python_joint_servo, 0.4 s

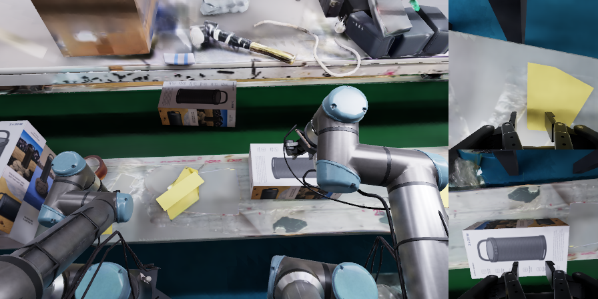R joints 81 -123 124 -105 -88 -8, 341 -218 291, 25 0 -97, 0 100 0, 44. L joints 87 -102 149 -137 -90 -16, 280 429 34, 0 0 -100, -23 97 0, 44. Camera -96 10 972, 56 0 -83, 0 -100 0
right.servo_j([1.418, -2.151, 2.158, -1.832, -1.534, -0.148])
right.gripper.move(0.044)
left.servo_j([1.522, -1.786, 2.609, -2.388, -1.571, -0.281])
left.gripper.move(0.044)

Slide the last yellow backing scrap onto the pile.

right.servo_j([1.405, -2.161, 2.164, -1.834, -1.527, -0.154])
right.gripper.move(0.043)
